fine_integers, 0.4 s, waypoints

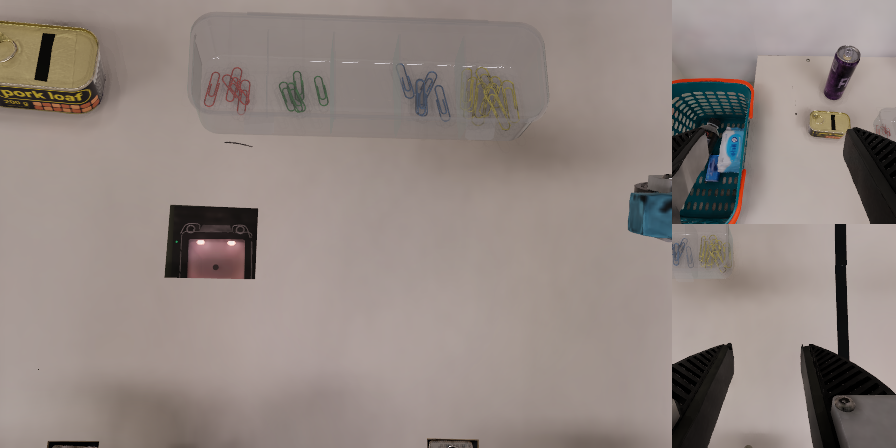R 215 -287 169, 45 1 -89, 0 -100 0, 45. L 213 290 338, 80 0 -60, 1 -100 2, 94. Camera 7 -11 699, 34 -7 -94, -1 -100 7
21453,-28750,16943,-30507,-25,-7299,4500,21323,28974,33839,27972,334,13979,9380

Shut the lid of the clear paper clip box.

21371,-28809,16805,-30516,20,-7242,4477,21331,28960,33844,27969,340,13977,9380
